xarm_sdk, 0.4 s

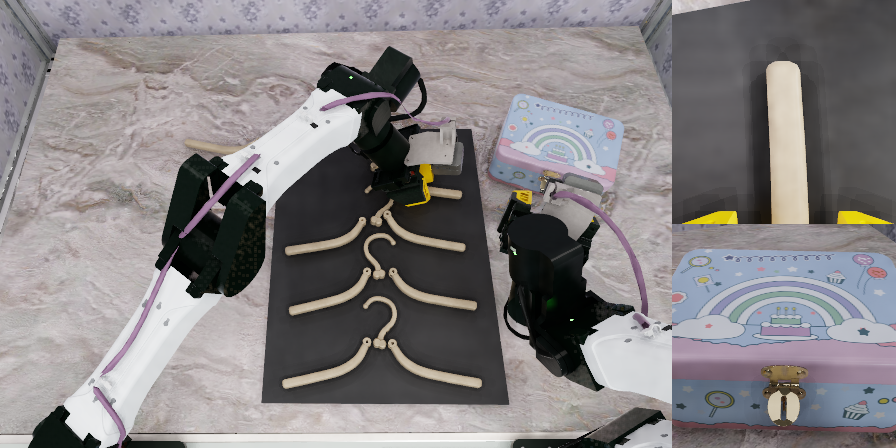R 320 -276 105, 87 -37 -32, -38 -92 2, 53. L 404 -126 19, -16 -61 -78, -97 22 3, 31. Camera 1 -1 704, 44 2 -90, 0 -100 -2
right.set_servo_cartesian([319.8, -275.7, 105.2, 176.1, -71.2, -18.7])
right.set_gripper_position(487)
left.set_servo_cartesian([404.1, -126.1, 19.0, 177.9, -38.8, -101.6])
left.set_gripper_position(281)

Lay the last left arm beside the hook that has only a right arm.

right.set_servo_cartesian([319.8, -275.6, 105.3, 176.1, -71.2, -18.8])
right.set_gripper_position(489)
left.set_servo_cartesian([415.6, -112.7, 71.1, 183.8, -39.2, -104.5])
left.set_gripper_position(287)
